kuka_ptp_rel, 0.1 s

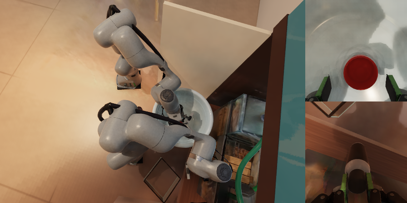R joints -61 -26 45 -141 19 120 148, 414 -414 261, -3 -3 -100, -6 100 -2, 30. L joints -26 -12 -29 -145 2 152 -24, 316 -112 239, 28 -18 -94, -54 -84 0, 88. Camera 137 -314 1310, 1 30 -95, 100 -5 0

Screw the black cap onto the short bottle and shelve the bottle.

R: PTP_REL {A1 -0.25, A2 0.01, A3 0.33, A4 -0.20, A5 0.15, A6 0.28, A7 -0.08}
R: GRIP(0.0)
L: PTP_REL {A1 -0.10, A2 -0.01, A3 0.09, A4 0.02, A5 0.13, A6 0.00, A7 -0.13}
